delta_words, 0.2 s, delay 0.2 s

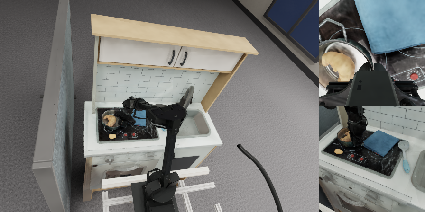R 34 735 539, -13 99 5, 95 14 -28, 5. Camera 763, 20 72 67, 96 -27 0

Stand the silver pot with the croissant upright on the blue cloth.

R right 1 up 33 near 3 tipaway 0 close 5
